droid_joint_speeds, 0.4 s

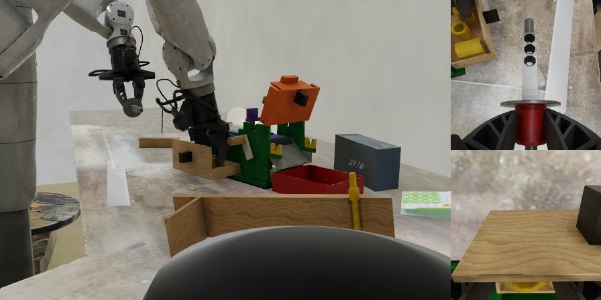R joints 42 -86 -58 -100 -4 -23 25, 445 -17 61, 25 8 -97, -30 95 1, 43. L joints -89 -45 101 -121 -72 -1 -55, 296 212 163, 1 -51 -86, -100 -3 0, 26. Camera 49 -1060 294, 37 91 -19, 93 -37 0

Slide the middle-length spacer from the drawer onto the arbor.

[0.00, 0.00, 0.00, 0.00, 0.00, 0.01, 0.00, 0.77, 0.00, 0.00, 0.00, 0.00, 0.00, 0.00, 0.00, 0.86]
